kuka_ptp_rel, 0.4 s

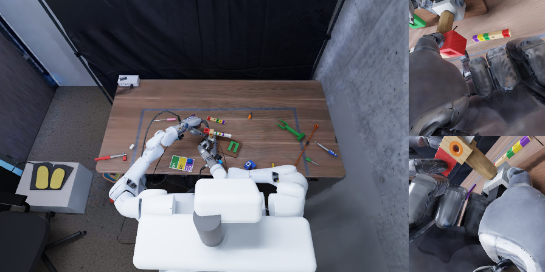R joints -18 -29 -99 -95 -142 -3 51, 519 26 38, 92 -38 0, -38 -92 -1, 38, tips -54 -141 240, -51 -190 240, -25 -147 137, -3 -149 133, 15 -155 126. L joints 42 47 32 -100 17 -9 -19, 533 55 113, -8 -50 -86, 99 -17 0, 25, tips -71 150 226, -72 185 227, -35 153 129, -16 156 127, 5 164 120. Camera -160 41 1321, 48 2 -88, -1 -100 -2

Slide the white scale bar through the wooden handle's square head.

R: PTP_REL {A1 0.05, A2 0.15, A3 -0.08, A4 0.05, A5 -0.02, A6 0.07, A7 0.31}
R: GRIP(53.1)
R: SET_thumb({thumb_x -2.5, thumb_y 5.1, thumb_z 0.7})
R: SET_index({index_x -1.5, index_y -3.8, index_z 0.5})
L: PTP_REL {A1 0.12, A2 0.05, A3 0.00, A4 -0.38, A5 0.15, A6 0.46, A7 0.15}
L: GRIP(42.1)
L: SET_thumb({thumb_x -3.6, thumb_y -6.4, thumb_z 1.5})
L: SET_index({index_x -2.1, index_y 4.5, index_z 0.8})
